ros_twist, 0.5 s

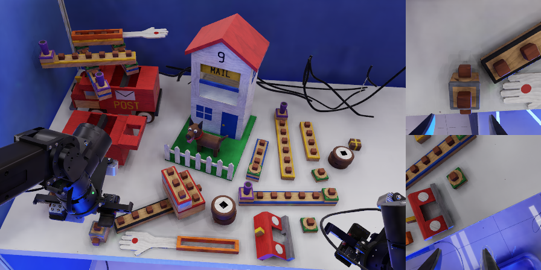R 255 -277 151, 57 0 -82, -47 -82 -33, 31. L 360 182 73, 14 -1 -99, -14 -99 -1, 44. Camera 8 -6 701, 68 -4 -73, -2 -100 3

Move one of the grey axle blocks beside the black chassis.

right_twist: {linear: {x: 0.000, y: 0.000, z: 0.000}, angular: {x: 0.00, y: 0.00, z: 0.00}}
right_gripper: {position: 0.031}
left_twist: {linear: {x: 0.003, y: -0.001, z: -0.034}, angular: {x: 0.00, y: 0.00, z: 0.00}}
left_gripper: {position: 0.045}
